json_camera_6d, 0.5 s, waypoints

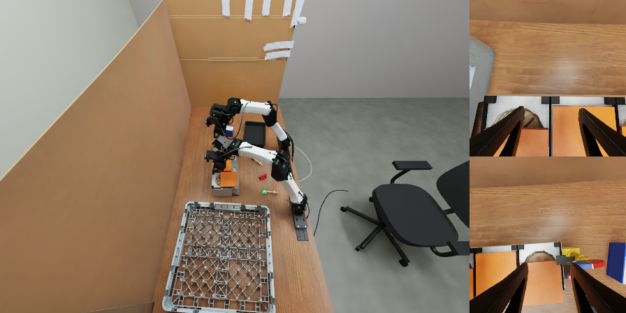R -121 -146 1114, -47 52 71, 3 -80 60, 48. L -125 58 1058, -55 50 67, -2 -81 59, 61. Camera 1060, 0 -61 -79
{"right": {"position": [-0.121, -0.146, 1.114], "rotation": [-0.880, -0.307, -0.362, 0.033, -0.800, 0.599], "gripper": 0.048}, "left": {"position": [-0.125, 0.058, 1.058], "rotation": [-0.833, -0.310, -0.459, -0.022, -0.809, 0.588], "gripper": 0.061}}

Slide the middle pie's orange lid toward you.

{"right": {"position": [-0.120, -0.209, 1.145], "rotation": [-0.838, -0.371, -0.401, 0.070, -0.801, 0.594], "gripper": 0.048}, "left": {"position": [-0.143, 0.022, 1.097], "rotation": [-0.763, -0.359, -0.538, -0.041, -0.804, 0.594], "gripper": 0.060}}
